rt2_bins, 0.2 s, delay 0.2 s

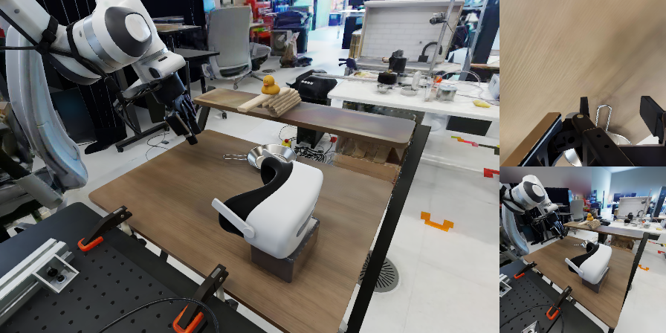R 602 190 93, 21 -25 -94, 80 60 2, 52. Camera 196 -318 404, 65 52 -55, 60 -80 -4

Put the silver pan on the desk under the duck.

0 126 130 130 128 128 129 100
